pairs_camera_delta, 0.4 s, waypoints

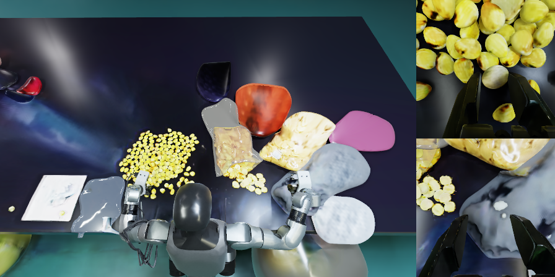R 394 219 1005, 1 -7 100, 100 2 -1, 49. L -318 254 1158, 13 7 99, 97 22 -15, 30. Camera 1127, -1 -53 -85

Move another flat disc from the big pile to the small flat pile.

R: position x=+1 y=-1 z=+1 rotation rx=-0.2 ry=-0.1 rz=-0.3 grip=+1 | L: position x=+0 y=-11 z=-17 rotation rx=-0.6 ry=+2.0 rz=+3.6 grip=-11
